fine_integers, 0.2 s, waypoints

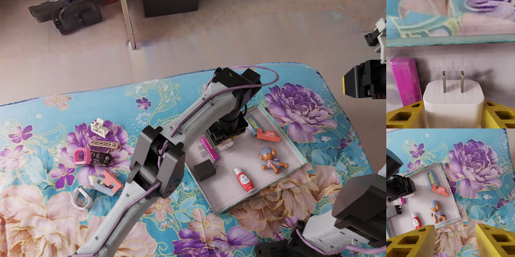R 255 -370 319, 50 15 -85, 0 -99 -17, 36. L 328 -133 32, -1 1 -100, 33 -95 -1, 43. Camera -81 19 808, 51 -8 -86, -15 -99 0
25485,-36971,31901,-28740,654,-7767,3625,32802,-13275,3174,-30885,-5177,182,4266

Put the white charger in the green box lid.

25462,-36884,31839,-28813,626,-7717,3548,32754,-13235,3268,-30875,-5206,131,5028
